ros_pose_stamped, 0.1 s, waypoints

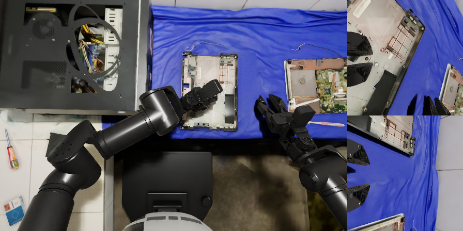R 445 -395 57, 78 11 -61, 14 -99 0, 36. L 467 -191 22, 34 -62 -71, -88 -48 0, 15. Camera 301 -1 843, 8 -3 -100, 1 -100 3
right_pose: {position: {x: 0.4452, y: -0.3947, z: 0.0572}, orientation: {x: -0.895, y: -0.063, z: -0.440, w: 0.032}}
right_gripper: {position: 0.0361}
left_pose: {position: {x: 0.4674, y: -0.1915, z: 0.0219}, orientation: {x: 0.794, y: -0.471, z: 0.330, w: 0.196}}
left_gripper: {position: 0.0146}

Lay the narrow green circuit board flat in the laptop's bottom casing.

right_pose: {position: {x: 0.4453, y: -0.3949, z: 0.0574}, orientation: {x: -0.896, y: -0.063, z: -0.439, w: 0.031}}
right_gripper: {position: 0.0369}
left_pose: {position: {x: 0.4669, y: -0.1904, z: 0.0323}, orientation: {x: 0.792, y: -0.476, z: 0.329, w: 0.194}}
left_gripper: {position: 0.0193}
